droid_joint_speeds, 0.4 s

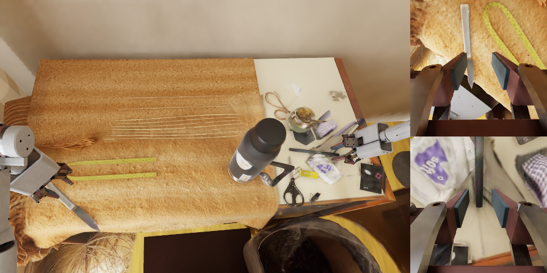R joints 160 -65 -115 -25 40 88 -93, 701 -495 10, 11 12 -99, 98 -17 9, 33. L joints -132 -101 92 -77 8 119 -52, 615 351 108, 0 0 -100, 73 -69 0, 37. Camera 448 50 779, 40 -11 -91, -8 -99 9

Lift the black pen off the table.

[0.00, 0.00, 0.00, -0.01, 0.00, 0.02, 0.00, 0.59, 0.00, 0.00, 0.00, 0.00, 0.00, 0.00, 0.00, 0.51]
